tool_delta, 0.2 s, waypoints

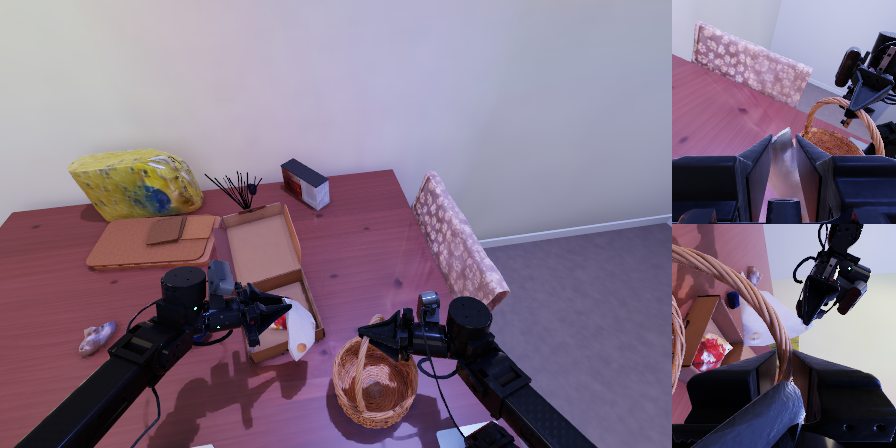R 38 560 257, -98 11 17, -9 -99 8, 13. L -114 541 308, 89 31 35, 43 -29 -85, 20. Camera 801, -2 72 69, 100 3 0

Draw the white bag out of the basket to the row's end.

R497497499502497502487 L492475454512500496493
